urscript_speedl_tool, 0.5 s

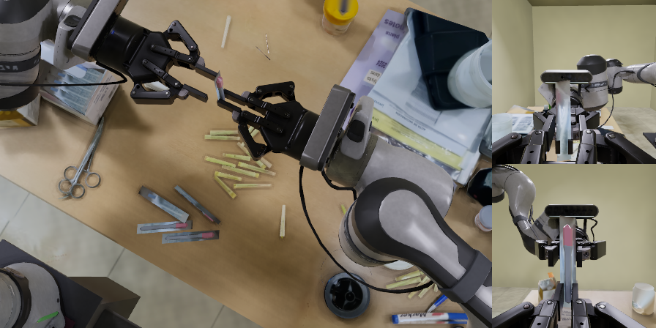R -26 807 263, -90 0 44, 44 1 90, 12. L -59 770 275, 89 -4 -46, -46 -1 -89, 31. Camera 1095, 0 98 20, 100 0 0

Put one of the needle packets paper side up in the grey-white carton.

speedl(in_tool([0.000, 0.000, 0.000, 0.00, 0.01, 0.00]), a=5) # right
rq_move(255) # right
speedl(in_tool([-0.001, 0.000, 0.008, 0.00, -0.01, 0.01]), a=5) # left
rq_move(163) # left
